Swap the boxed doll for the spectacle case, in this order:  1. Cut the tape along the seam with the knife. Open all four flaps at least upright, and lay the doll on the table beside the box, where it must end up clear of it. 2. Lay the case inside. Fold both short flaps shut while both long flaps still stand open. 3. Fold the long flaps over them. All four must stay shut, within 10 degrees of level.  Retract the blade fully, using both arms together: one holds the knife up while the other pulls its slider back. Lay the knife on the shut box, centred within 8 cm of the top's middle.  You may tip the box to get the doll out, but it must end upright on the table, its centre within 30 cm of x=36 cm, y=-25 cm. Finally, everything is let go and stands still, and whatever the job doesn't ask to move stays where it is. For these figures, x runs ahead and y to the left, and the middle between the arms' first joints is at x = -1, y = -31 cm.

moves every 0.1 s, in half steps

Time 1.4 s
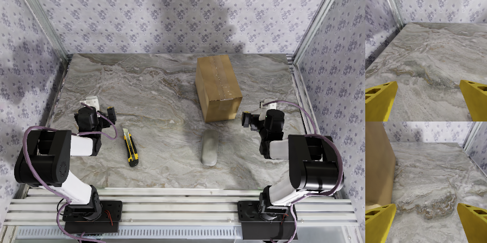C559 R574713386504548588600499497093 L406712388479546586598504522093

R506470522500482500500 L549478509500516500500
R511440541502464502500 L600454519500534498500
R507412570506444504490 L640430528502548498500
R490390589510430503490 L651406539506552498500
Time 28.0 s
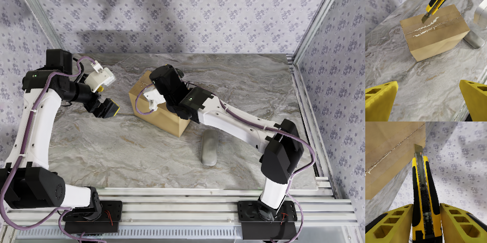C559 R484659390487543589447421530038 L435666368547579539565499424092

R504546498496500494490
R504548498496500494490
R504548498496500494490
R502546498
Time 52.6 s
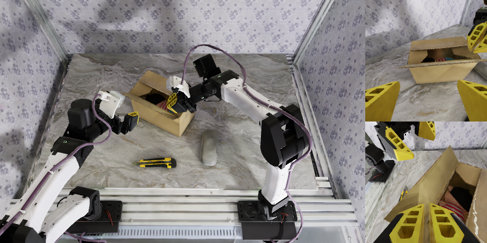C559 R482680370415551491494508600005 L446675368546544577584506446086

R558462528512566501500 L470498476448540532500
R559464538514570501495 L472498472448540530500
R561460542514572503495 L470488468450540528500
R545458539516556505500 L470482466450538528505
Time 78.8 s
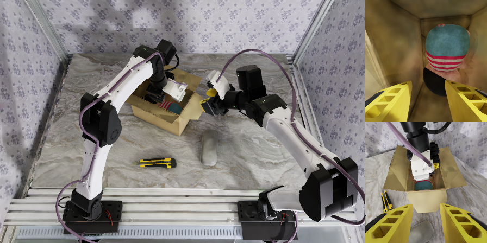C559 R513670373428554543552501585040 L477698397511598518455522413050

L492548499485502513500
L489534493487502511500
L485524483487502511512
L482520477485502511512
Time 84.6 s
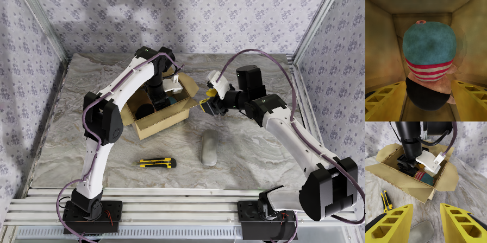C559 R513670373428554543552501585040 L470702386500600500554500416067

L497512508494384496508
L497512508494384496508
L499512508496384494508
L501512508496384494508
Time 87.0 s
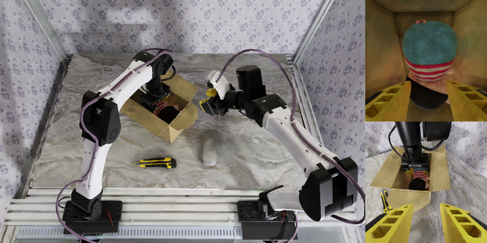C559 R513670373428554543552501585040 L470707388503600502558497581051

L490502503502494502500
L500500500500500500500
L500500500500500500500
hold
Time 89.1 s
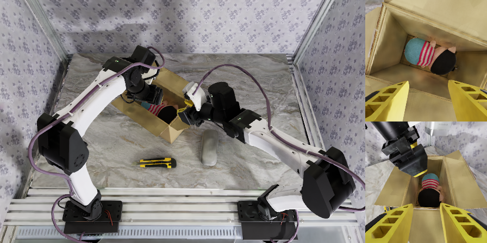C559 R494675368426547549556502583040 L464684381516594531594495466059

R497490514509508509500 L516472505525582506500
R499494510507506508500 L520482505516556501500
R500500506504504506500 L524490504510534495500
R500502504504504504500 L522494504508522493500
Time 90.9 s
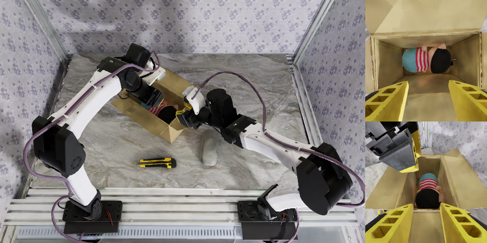C559 R493682369427544552558501581040 L466681381525591532579499439060

R487548513 L523518508502498496495
R489534513504502504500 L545538515501498490495
R491526511504502506500 L568558521501498486492
R495522508504500504500 L580580522499498484495
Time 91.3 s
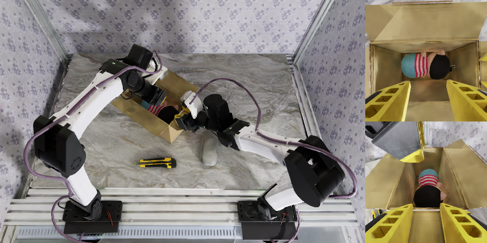C559 R492688371427543553559501581040 L471682384529589536579498439052

R496526504 L588592524495500482493
R500536502 L588602528495500482495
R502534500 L576602525495498484495
R504534498496500496500 L568600521495498488500
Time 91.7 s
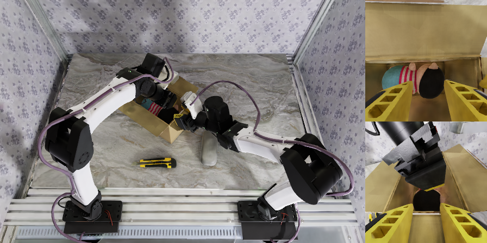C559 R491688371425538554559500581040 L481693387536586535579492439045

R504534496494500494500 L553598518495498492500
R506536496491500493500 L543598515496498494500
R506536496491500493500 L533600510494500496500
R506536496491500493500 L528598504494500498500
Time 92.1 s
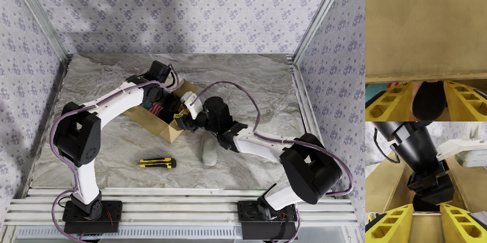C559 R491688372425537555559499581040 L486702390538585536579490440045

R506534496491500493500 L526594502494500500500
R506534496491500493500 L524592498494500500500
R508534493489500493500 L520576495494500500500
R508534493489500491500 L514562493494500500500
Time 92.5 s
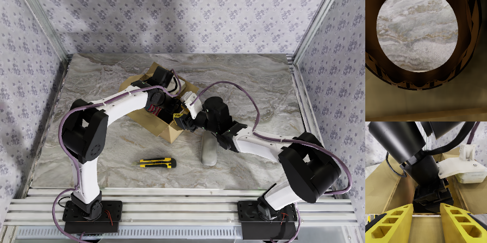C559 R491688372425537555559500581040 L488709391539585536579489440045

R507532491491500491500 L514550493
R507532491491500491500 L512546493
R508532493491500491500 L512546493
R507532491491500491500 L512546493
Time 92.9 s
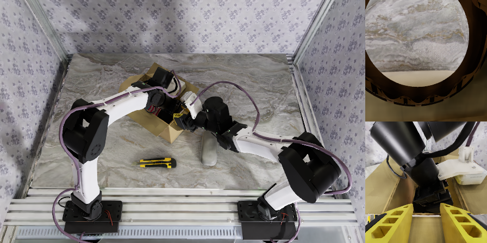C559 R491688372425537555559500581040 L488710391539585536579489440045

R507532491491500491500 L512542493
R507532491489500491500 L508528495
R507532491489500491500 L506522496
R507532491491500491500 L506522496
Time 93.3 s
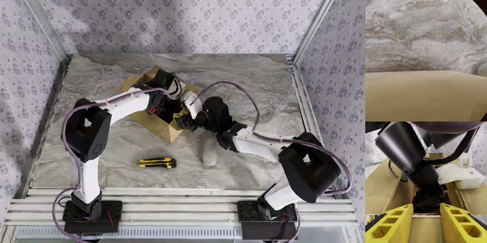C559 R491688372425537555559500581040 L488712391539585535579489440045

R507530491491498493500 L506520496
R507530491491500493500 L506522496496502502462
R507532491491498491500 L506522496496502502462
R507532491489500491500 L502522496496500502476
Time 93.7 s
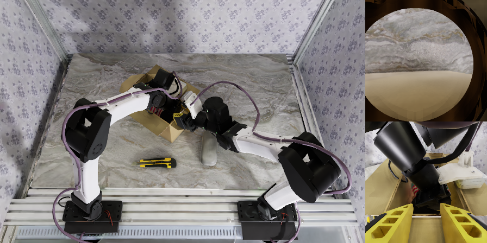C559 R491688372425536556560500580040 L489712391540584536579488440016

R505528492491498493500 L500526494494500504491
R505528492491498493500 L500526494494500504491
R505528492491498493500 L500526494494500504491
R507528491491500491500 L498526494494500504490
R508528493491500491500 L498526494494500504490
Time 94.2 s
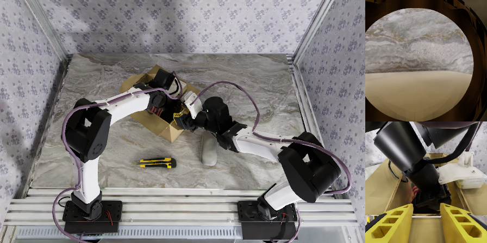C559 R491688372425536556560500580040 L489712391540584536579488440016

R507528491491498491500 L500526494494500504490
R505528492491498493500 L500526494494500504490
R505528492491498493500 L498526494494500504490
R507528491491498491500 L498526494494500504490
R507528491491498491500 L500526494494500504490
R507528491491500491500 L498526494494500504490
R508528493491500491500 L498510494498504502490
R507528491491498491500 L498496496500510500490
R505528492491498493500 L496482496504514498490
R505528492491498493500 L496468498506520496490
R507528491491498491500 L498448496511522491490
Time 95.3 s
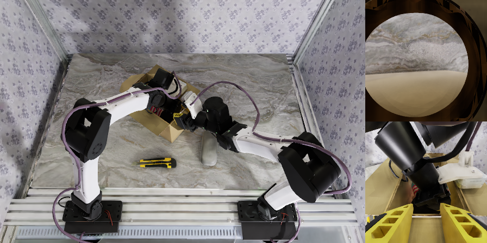C559 R491688372425536556560500580040 L490711391542584534577487437015

R507528491491498491500 L496430496517522487490
R507528491491500491500 L494410494523518484490
R507528491491500491500 L492392495529514480490
R507528491491498491500 L492380497529512478488
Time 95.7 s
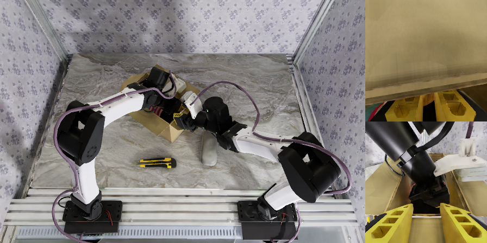C559 R491688372425536556560500580040 L490705390551578536571486431012

R505528492491498493500 L492376497527510478489
R505528492491498493500 L490374499523506482489
R505528492491498491500 L490374497519504487490
R507528491491498491500 L490370497515502491490
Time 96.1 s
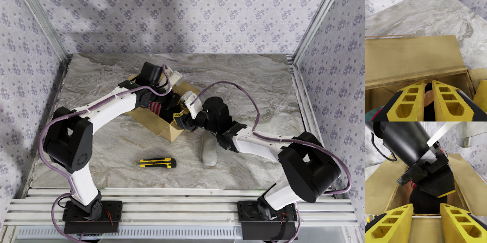C559 R491688372425536556560500580040 L490693390557571541568486428010

R507528491491500491500 L488360497514502493491
R507528491491500491500 L486344495514502493491
R507528491491498491500 L481336489510502495491
R505528492491498493500 L479334485508502497491
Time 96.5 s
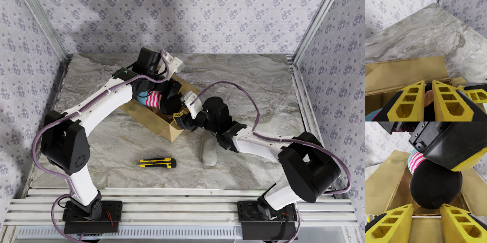C559 R491688372425536556560500580040 L491675392560567544568487428010

R505528492491498493500 L477338480
R507528491491498493500 L476388476
R507528491491498491500 L476442474
R507528491491500491500 L476488476492500507500
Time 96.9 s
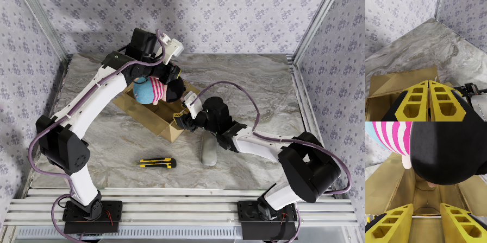C559 R491688372425536556560500580040 L491659392561564546567488427000

R507528491491500491500 L478494479494500506500
R507528491491500491500 L481484487
R505528492491498493500 L483482489
R505528492491498493500 L485478491
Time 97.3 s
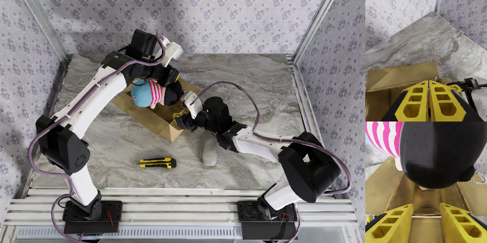C559 R491688372425536556560500580040 L490661390559568543568487428000

R505528492491498493500 L488474495
R505528492491498493500 L494472496506502498500
R507528491491498491500 L496472496506502498500
R507528491491500491500 L498478496506502498500
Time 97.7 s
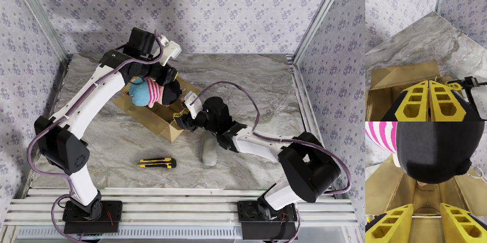C559 R491688372425536556560500580040 L489659390559568544568488427000

R507528491491500491500 L500486496
R507528491491498491500 L502494498
R505528492491498493500
R505528492491498493500 L502506502
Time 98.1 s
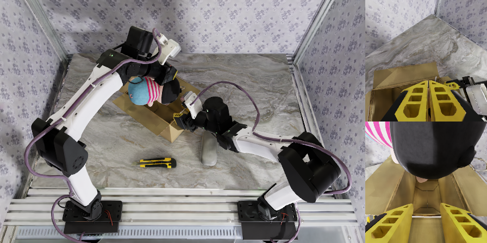C559 R491688372425536556560500580040 L488657390560566545567489427000

R505528492491498491500 L502506502
R507528491491498491500 L502506502
R507528491491500491500 L502506502
R507528491491500491500 L502506502
R507528491491498491500 L502506502
R505528492491498493500 L502506502
R505528492491498493500 L502506502
R507528491491498491500 L502506502
R507528491491498491500 L502506502
R507528491491500491500 L502506502
R507528491491500491500 L468482500498496496500
R507528491491498491500 L436460497496492494500
R505528492491498493500 L395450493495486490500
R505528492491498493500 L372440483495484488500
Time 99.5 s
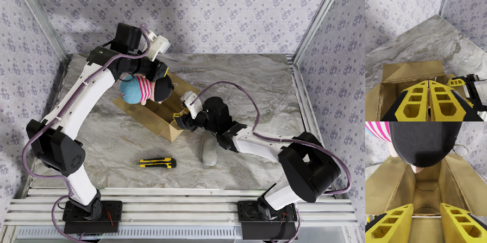C559 R491688372425536556560500580040 L478655393559566547571485432000

R507506491491498491500 L362448474497484482500
R509482489491498491500 L359476468493484480500
R515460487491502491500 L361512468484484479500
R521436484491504493500 L366526475482484479500
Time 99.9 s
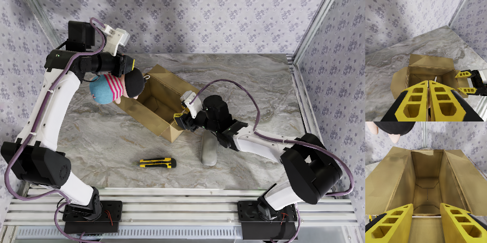C559 R492688371427542554560501580040 L452648392557560556579477443000

R550436476487520493513 L370526477482484477500
R576436471484534495513 L372520475486486475500
R596436469484550495518 L376518471488486475500
R604438471484558497511 L380522470488486473500
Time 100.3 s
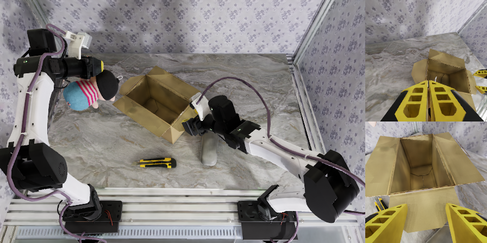C559 R503688365440557557571505570060 L426652392554556562584466457000

R598452471484562499516 L396546469488488473500
R592460471486564499510 L410568472486490473500
R578474474488566499513 L438602478486492475500
R566482475488566501508 L455612487490494477500
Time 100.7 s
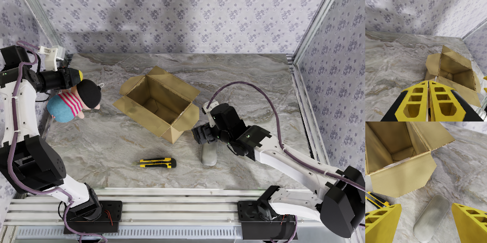C559 R517692357464571560588504547078 L409663388553555565584455470000

R551496478490568503510 L472622496495494480500
R537506481492570505506 L476618502499494484500
R519522485494572504507 L478618508501494486500
R509540487492572503500 L477618510501492484500
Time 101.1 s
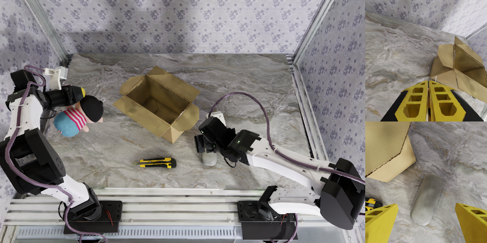C559 R523703349489582557598499521088 L405683387553553566582449474000

R501546488494574502506 L479614510501492484500
R495544490496574506500 L480610507499492486500
R486506505507556514500 L489582509501494490500
R479470520515538519500 L497562508501498492500
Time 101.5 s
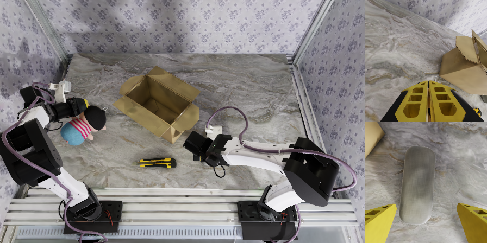C559 R526717343512587548599490493092 L402699387552552568582447478000

R474448530522522523500 L500548506501500492500
R470444532522514521500 L502548502499500490500
R470448530519508519500 L506542496497500488500
R470448528519506517500 L508532493495500488500
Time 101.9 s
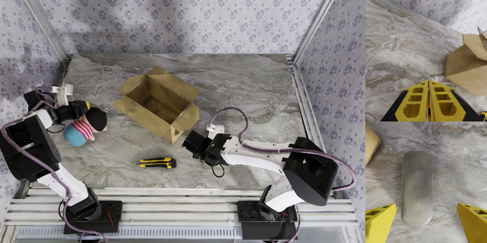C559 R525715345513586550599493486092 L401704388551550569582448477000

R474454524515504515500 L508520493493500488500
R483466515511502511500 L508516493493500488500
R491478509507500508500 L507518489491500489540
R496490504 L509518489491500489540
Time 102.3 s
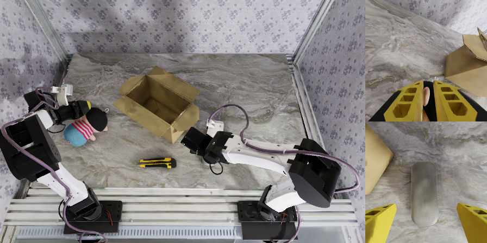C559 R523711347509584554599499485092 L401703389552549570582448476026

R496498502 L507518489491500491531
L507518491493500492506
L500478500494500494506
L493436509
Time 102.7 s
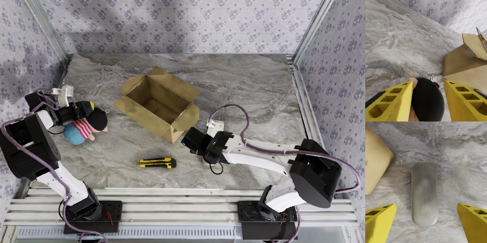C559 R523711347509583554599499485092 L402704388554549568580444478046

L495398520496504498506
L504370528498508500500
L544374529494520500507
L584386524488532499505
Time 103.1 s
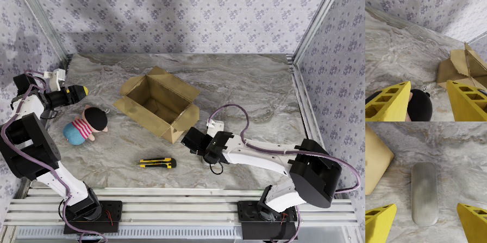C559 R523711347509583554599499485092 L401687395556549567579444475054

L616402524484542497508
L626420521478546496506
L619438516474544496509
L615440510474544496506
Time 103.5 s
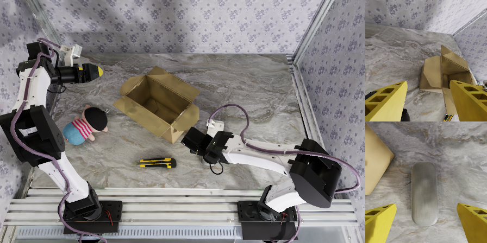C559 R523711347509583554599499485092 L419672404570551550571442460065

L602442503476540498507
L594444497478536498500
L565468483480526497500
L538486471484516497500
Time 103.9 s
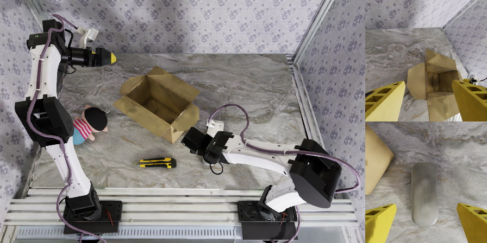C559 R523711347509583554599499485092 L431664409577553536563439452070

L518500467486508499500
L510498473492506501500
L509496481496504500500
L509494485
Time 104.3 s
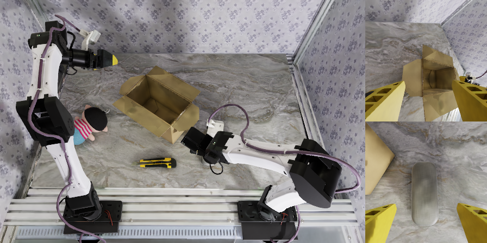C559 R523710347509583554599499485092 L432664406578554532562437454070

L507494487
L505492492
L504492494
L502492498
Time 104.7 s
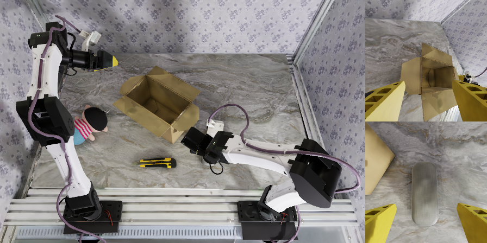C559 R523710347509583554599499485092 L433665405578554530562436455070

L500490500
L500490500
L500492500
L500492500
L500494500
L500494500
L500494500
L500494500
L500494500
L500494500
L500494500
L500496498
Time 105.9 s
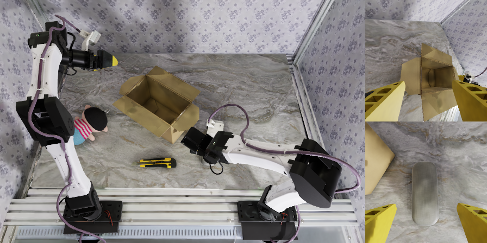C559 R523711347509584554599499485092 L433664405578554531562436454070

L500496498
hold
hold
hold
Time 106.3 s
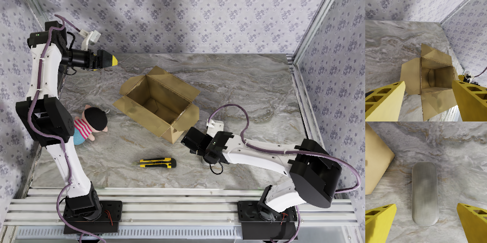C559 R523711347509584554599499485092 L433664405578554531562436454070

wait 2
R501522512
R502544524500498500500
R500568532
R508584533498496496500
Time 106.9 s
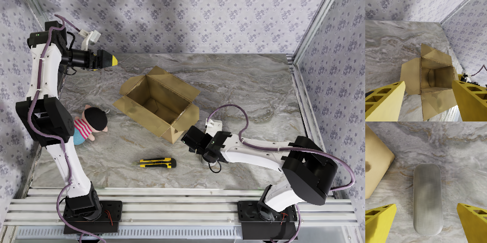C559 R522716350508583555599500486092 L433664405578554531562436454070

R506580528500494498500
R500570524500494500500
R497558516
R499552510
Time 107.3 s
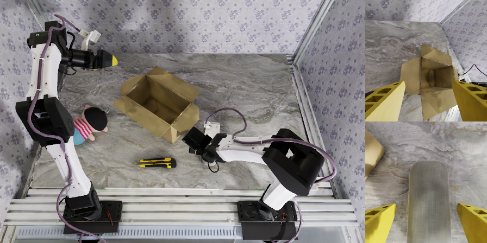C559 R522725354507584554599499488092 L433664405578554531562436454070

R502538502
R508526499
R508518497
R512518495
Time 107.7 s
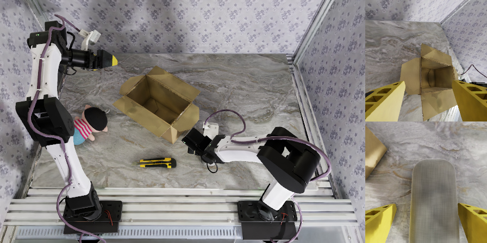C559 R521727355505583556599501489092 L433664405578554531562436454070

R516518493
R516520493
R516518493498500496460
R510512497498500498460
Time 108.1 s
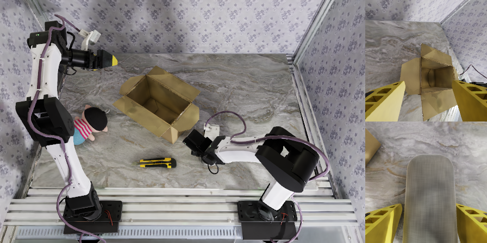C559 R522729354507583555599500488070 L433664405578554531562436454070

R504504500500500500476
R502502500500500498485
R502502500500500498485
R502502500500500498485
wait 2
R502468496
R501436492
